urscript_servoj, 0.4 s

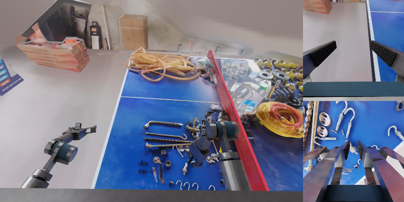R joints 112 -95 -94 -81 -4 104 65, 351 -232 67, 0 -1 -100, -87 -49 1, 22. L joints -81 -90 103 -100 16 46 -20, 570 401 101, 72 2 -69, 2 -100 0, 93. Torso joints 138. Base. Camera 54 3 898, 69 -1 -73, 1 -100 2
servoj([1.9609, -1.6597, -1.6363, -1.4220, -0.0645, 1.8213, 1.1311]) # right
rq_move(195) # right
servoj([-1.4062, -1.5672, 1.8036, -1.7430, 0.2872, 0.8040, -0.3485]) # left
rq_move(1) # left
set_torso([0.138])
set_base([0.000, 0.000, 0.0000])

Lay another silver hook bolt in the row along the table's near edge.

servoj([2.1262, -1.6938, -1.4532, -1.1775, -0.1738, 1.7227, 1.4839]) # right
rq_move(189) # right
set_base([0.000, 0.000, 0.0004])
